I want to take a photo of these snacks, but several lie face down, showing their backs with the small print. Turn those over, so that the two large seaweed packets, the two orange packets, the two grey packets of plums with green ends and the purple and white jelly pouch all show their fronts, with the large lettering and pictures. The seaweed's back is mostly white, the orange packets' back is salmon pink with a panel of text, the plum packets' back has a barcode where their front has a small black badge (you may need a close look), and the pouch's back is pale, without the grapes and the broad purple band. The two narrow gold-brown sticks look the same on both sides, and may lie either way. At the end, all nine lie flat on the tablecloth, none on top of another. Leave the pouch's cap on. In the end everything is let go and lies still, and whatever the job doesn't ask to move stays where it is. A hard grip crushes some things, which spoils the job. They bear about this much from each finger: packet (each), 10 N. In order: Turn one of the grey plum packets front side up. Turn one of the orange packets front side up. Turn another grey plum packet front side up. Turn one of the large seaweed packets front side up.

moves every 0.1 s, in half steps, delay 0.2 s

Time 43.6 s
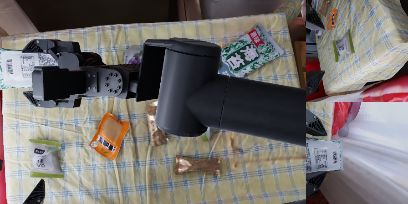C580 R440704302421558520495462592070e568639262 L440712257530569566409500541079e449626146

R504502504576444473500
R502500504576444473500
R500500498574442473500
R500500500574440473500e480454535
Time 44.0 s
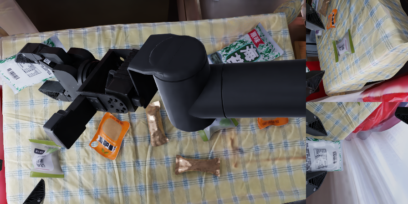C580 R440704302424561522454426548070e568630273 L440712257530569566409500541079e449626146

R502500504574440471500e478456529
R500500502572442470500
R498498502572440470500
R500498502572438470500
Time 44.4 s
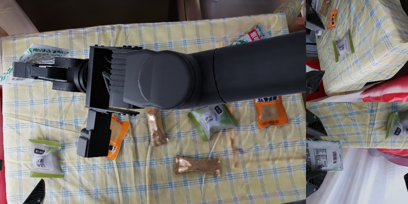C580 R441705302427564523432430481070e563620280 L440712257530569566409500541079e449626146

R502498506570438468500e467452520
R502500506570438468500e467458514
R498496506568440470500
R495512512539464480500
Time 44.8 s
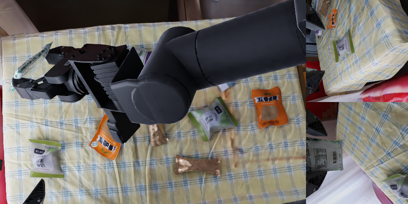C580 R441705302431567525444471423070e556610285 L440712257530569566409500541079e449626146

R493524520510492493500
R495530518500502496500
R494526508
R492520507500502500500
